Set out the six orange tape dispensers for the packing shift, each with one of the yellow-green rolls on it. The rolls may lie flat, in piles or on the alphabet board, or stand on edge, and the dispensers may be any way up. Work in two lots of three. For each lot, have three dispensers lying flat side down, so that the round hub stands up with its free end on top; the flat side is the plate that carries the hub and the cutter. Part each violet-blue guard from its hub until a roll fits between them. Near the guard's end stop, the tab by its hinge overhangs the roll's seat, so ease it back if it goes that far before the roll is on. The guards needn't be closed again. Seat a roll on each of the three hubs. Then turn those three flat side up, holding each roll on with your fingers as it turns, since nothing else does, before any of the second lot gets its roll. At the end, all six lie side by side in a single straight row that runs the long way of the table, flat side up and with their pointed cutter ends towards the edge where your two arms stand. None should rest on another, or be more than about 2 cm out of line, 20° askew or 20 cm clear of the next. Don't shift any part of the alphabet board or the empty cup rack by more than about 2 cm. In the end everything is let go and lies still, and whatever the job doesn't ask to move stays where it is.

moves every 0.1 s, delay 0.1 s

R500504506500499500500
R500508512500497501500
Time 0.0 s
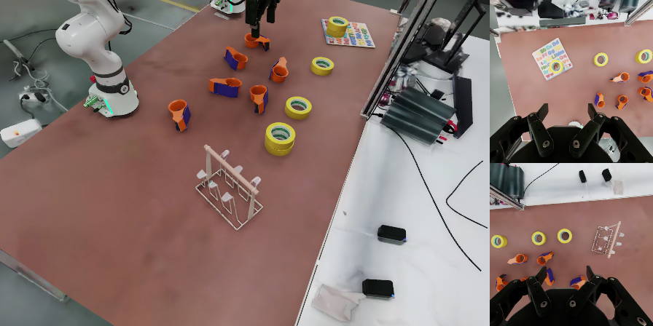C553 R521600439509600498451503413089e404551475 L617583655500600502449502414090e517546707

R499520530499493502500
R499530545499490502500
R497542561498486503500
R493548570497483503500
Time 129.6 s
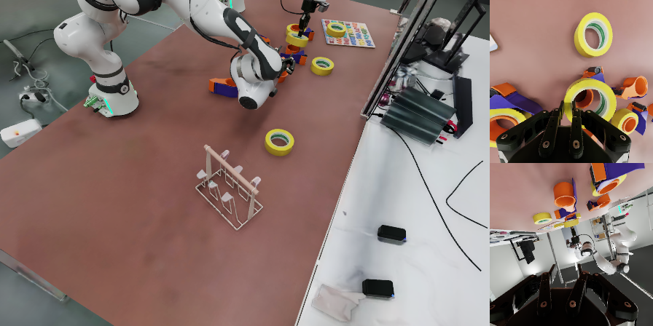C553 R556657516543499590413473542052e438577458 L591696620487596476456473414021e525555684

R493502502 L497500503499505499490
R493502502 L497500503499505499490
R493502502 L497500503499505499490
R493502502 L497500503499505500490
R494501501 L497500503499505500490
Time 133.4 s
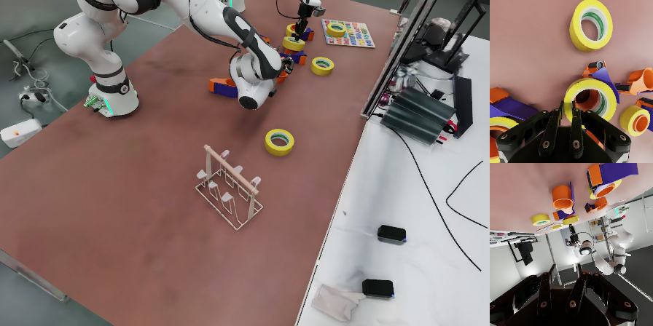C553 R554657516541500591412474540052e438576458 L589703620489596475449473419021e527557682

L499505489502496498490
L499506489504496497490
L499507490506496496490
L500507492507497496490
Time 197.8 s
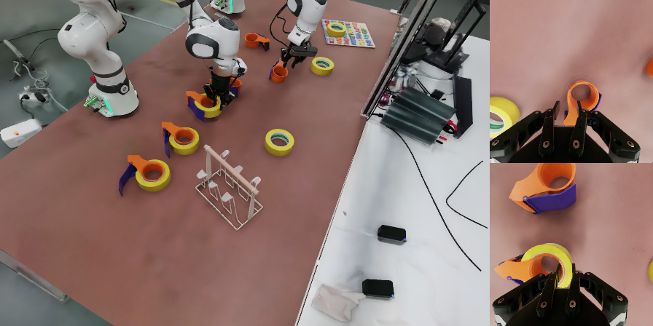C553 R486703474491600500592509462027e410553478 L569703553486598513402488484043e528598647

R503519503504509502490 L495525493497498502500
R504518505504507501490 L496517492497498502500
R506517505503506501490 L496508492497499502500
R506517505503506501490 L497503492497499502500
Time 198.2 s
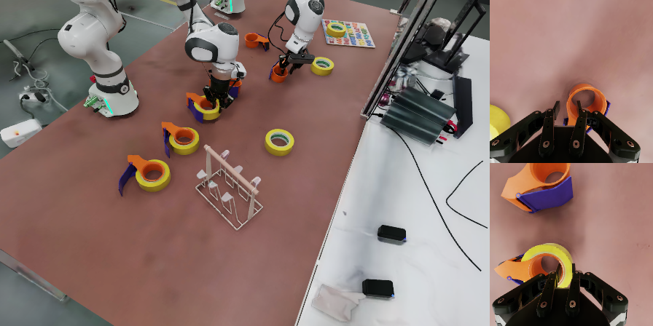C553 R485706473491600501590509458027e412554477 L569711554486598514402488483043e529602645

R505515505503506501490 L497500492496499502460
R505513504503505501490 L497500493497499502460
R505511504503505501490 L497500493497499502460
R505510504503505501490 L497501493497499502476
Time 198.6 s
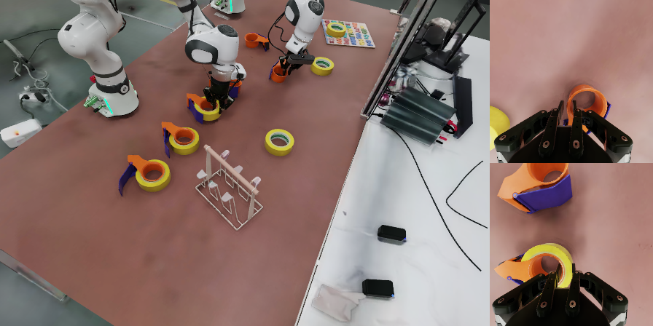C553 R485707473491600502590509457027e413554477 L569712553486598514402488483018e529602645

R505510504503505501490 L497501494497499502491
R505510504503505501490 L497501495497499502493
R505510504503505501490 L497501494497499502493
R505510504503505501490 L497501494497499502493
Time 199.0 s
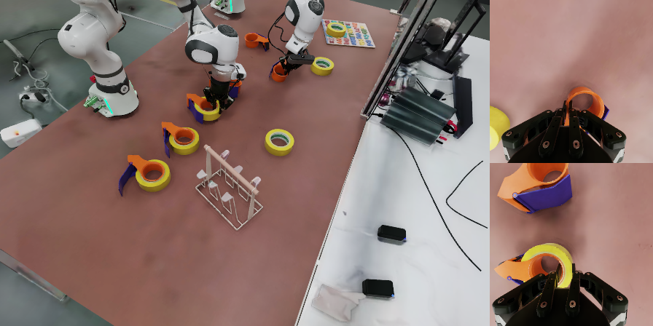C553 R485707473491600502590509457027e414554477 L569712553486598514402488483008e529602645

R505509503502504501490 L497501494497499502493
R506507503502503501490 L497501494497499502493
R506504502 L497501494497499502493
R505501502 L497501495497499502493
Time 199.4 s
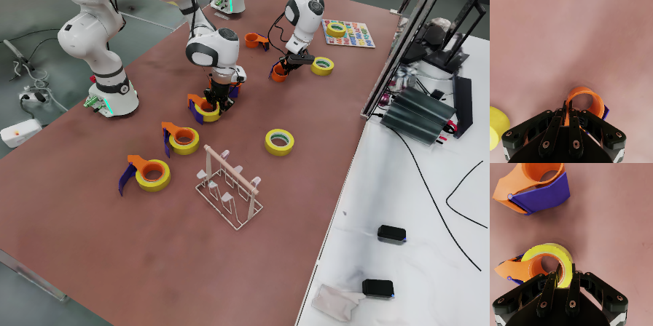C553 R486709474490599504588510454027e415555476 L569712553486598514402488483008e529602645

R503501502501501501522 L497501496498499502493
R502501502501500501522 L498501498
R502501502501500501522 L498501499
R502501502501500501513 L498501499
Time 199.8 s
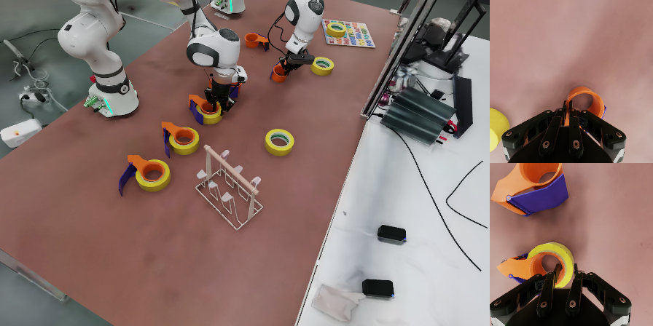C553 R486709474490599504588510454043e416555476 L568711552486598513402488483008e529602645

R501502502 L498501499
R500502502 L498501499
R499502502 L498501499
R499502502 L498501499
R499502502 L498501499
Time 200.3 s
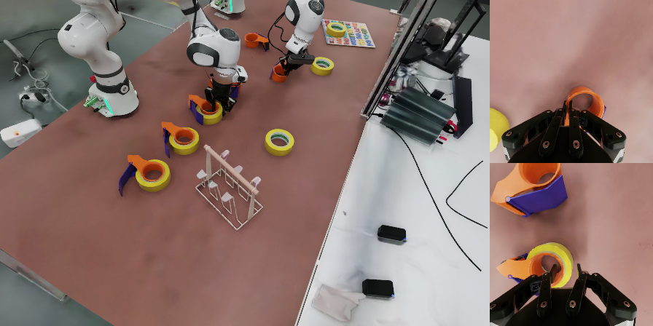C553 R487709473491599504588510454049e416555476 L568711552485598512402488483008e529602645

R499502502 L497501499
R499502502 L497502499
R500502502 L497502499
R500501502 L498502500
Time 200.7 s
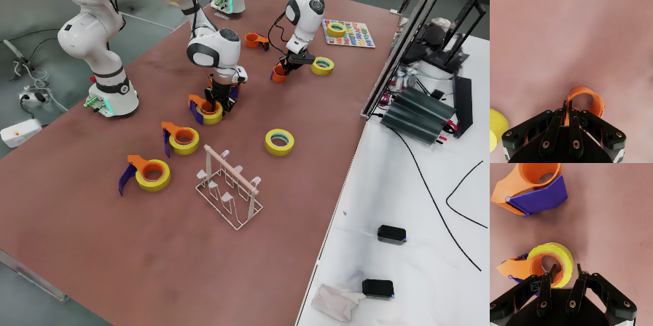C553 R487709474490599504588511453049e416555476 L568711552485598512402487482008e529602645

R500494501 L498495500
R500487501 L498489500
R500469501 L498470500
R500451500 L499452501499499500493
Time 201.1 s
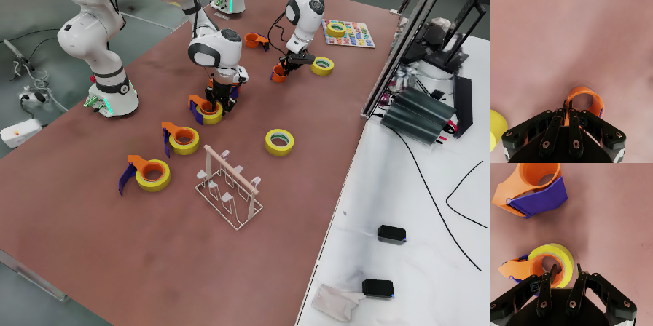C553 R487709474489599505587512453049e416555476 L568711551484598511403486482008e529602646

R505441503504503497500 L497439501497493502493
R509437507507507494500 L494434504495487504493
R517446513514513492500 L487442507491476508493
R523457518520518491500 L483453510488467511493
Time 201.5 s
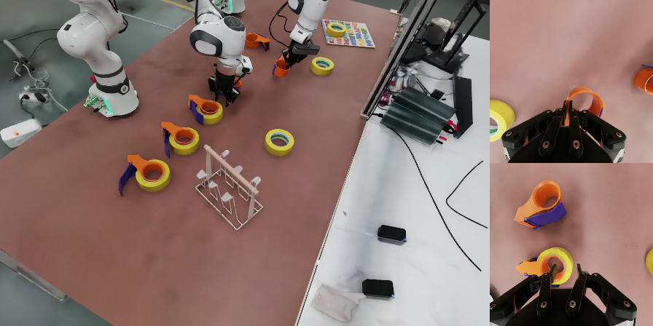C553 R491696477492599513584514448049e409552478 L568697547482598503405483474008e529595648

R531466522526521492500 L479462511486459516493
R536472524529523493500 L475466513485455520493
R540473525531524495500 L473467514486454525493
R544475526533523496500 L473466514487455528493
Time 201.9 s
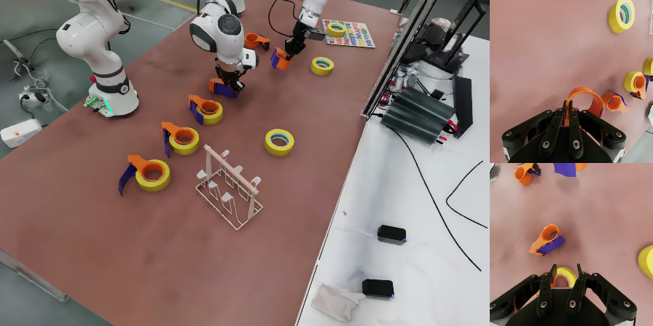C553 R501685485507591541571524434049e406551478 L564687543469592475428460443008e530581657

R546477527534522499500 L473466513488457532493
R547480526536521500500 L474465512489458535493
R548481526537519502495 L475465510490462538493
R548482526538518503495 L476465509491465540493
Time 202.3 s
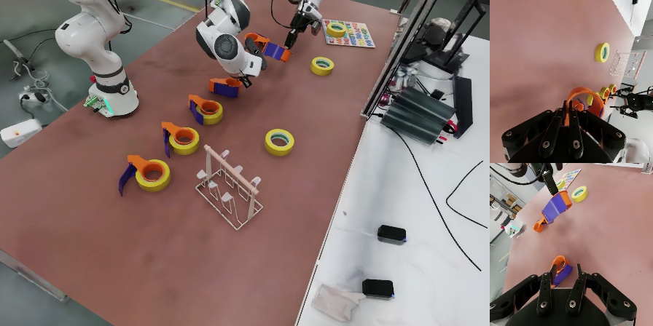C553 R514675495523570568555549432049e411553474 L557678542458571443481432429008e531571666

R548482526539516504494 L476465507491469543493
R548482526539514505500 L477465506491472545493
R547482526540512506500 L475464505490477548493
R546482526540510508500 L476463504489480550493
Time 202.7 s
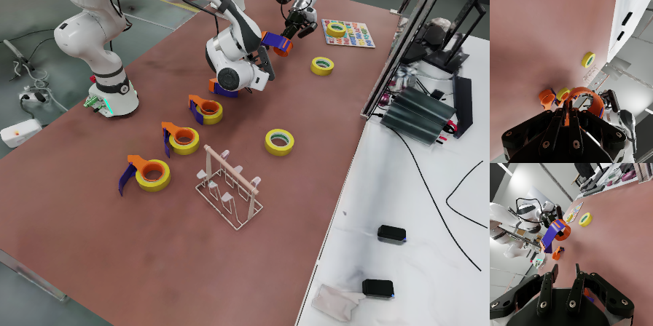C553 R528668504535537586542576450043e421560467 L551669540455542421540430440008e534568672

R541485525535507508500 L478464504490485547493
R537489524530505508500 L481468503490489544493
R530494527521502506500 L485476502492494533493
R524497530513501505500 L489482502494497524493
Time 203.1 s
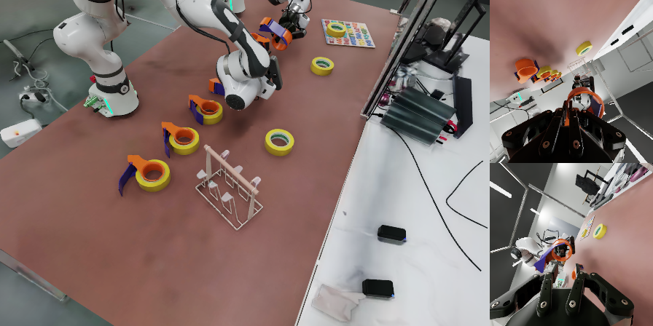C553 R540662512542506591535591478043e432569460 L545660540458512410578454457008e538568675

R517499527507500504500 L493488502496499514493
R511500524503499504500 L495490502497500508493
R506503516500499504500 L496491503498500504493
R503505509499499504500 L496491503
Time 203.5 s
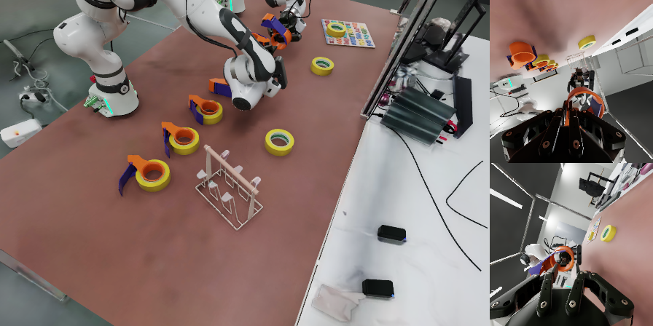C553 R546660519542497591534593487043e436574459 L544659539459502409585466461008e541570675

R501507505498500504500 L496492503
R500508503498500504500 L495492504
R499509503498500504500 L495492504
R499509503498500504500 L495493504
R499509503498500504500 L496493504
R499509503498500504500 L496493504
R499509503498500504500 L496493504
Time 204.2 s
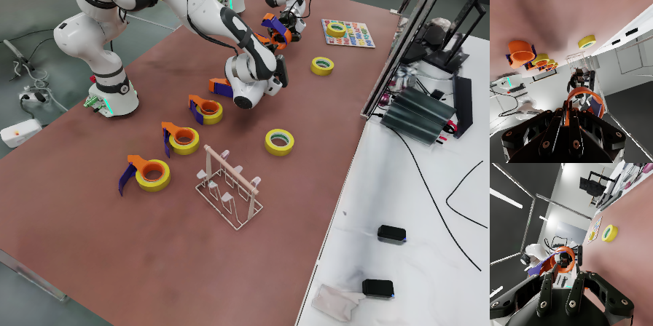C553 R546660520542497591534593487043e437574459 L544658539459502409586466461008e541570675

R499507504498499504500 L495493504
R498505504 L495493504
R498503503 L496494504
R498502501 L496494504
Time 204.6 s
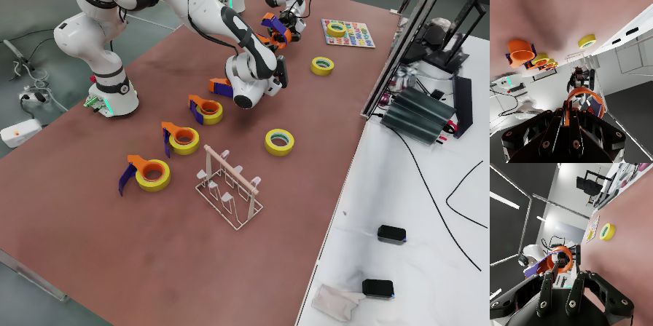C553 R547661521542499591531594486043e437575460 L544658539459501409586466461008e541570675

R498502500 L497494504
R498502499 L497494504
R498502499 L496494504
R498502500 L496495504
R498501500 L496495504
R498501501 L496495504
R498500501 L496495504
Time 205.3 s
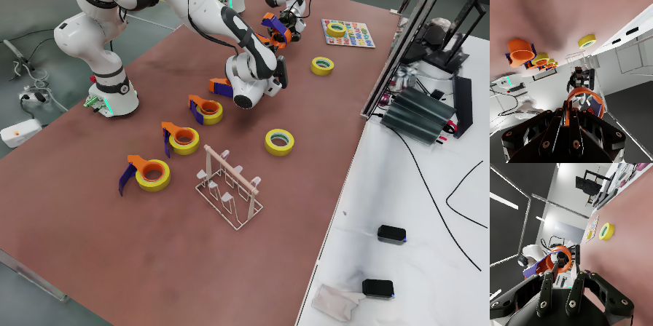C553 R547661521542500591531594486043e437575460 L544658539459501409586466461008e541570675

R498500501 L496495504
R498500500 L497495504
R498500500 L498496504
R498500500 L499496503
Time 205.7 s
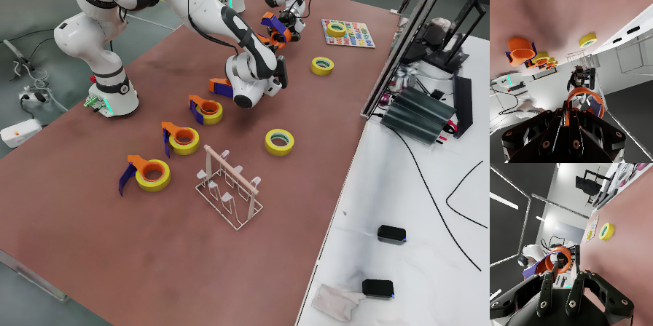C553 R547661521542500591531594486043e437575460 L543658540459500409586467461008e541570675

R498500501 L499497503
R498500501 L499497502
R498500501 L499497502
L499497501
